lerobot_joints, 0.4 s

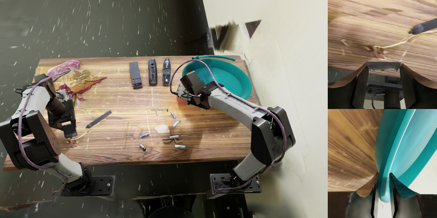R joints 32 96 69 -43 29 -39, 342 -214 125, 52 -24 -82, 75 -33 57, 15. L joints 23 93 66 -58 0 7, 242 416 85, 7 3 -100, 28 -96 -1, 51. Camera -124 14 876, 49 -3 -87, -2 -100 2
{"right_j1.pos": 32.4, "right_j2.pos": 95.5, "right_j3.pos": 68.9, "right_j4.pos": -42.7, "right_j5.pos": 28.8, "right_j6.pos": -39.3, "right_grip.pos": 18, "left_j1.pos": 22.8, "left_j2.pos": 93.5, "left_j3.pos": 66.3, "left_j4.pos": -58.5, "left_j5.pos": 0.2, "left_j6.pos": 6.5, "left_grip.pos": 59}

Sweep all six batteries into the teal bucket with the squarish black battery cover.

{"right_j1.pos": 33.9, "right_j2.pos": 93.6, "right_j3.pos": 67.0, "right_j4.pos": -43.0, "right_j5.pos": 29.0, "right_j6.pos": -38.6, "right_grip.pos": 1, "left_j1.pos": 22.8, "left_j2.pos": 93.5, "left_j3.pos": 66.3, "left_j4.pos": -58.5, "left_j5.pos": 0.2, "left_j6.pos": 6.5, "left_grip.pos": 12}
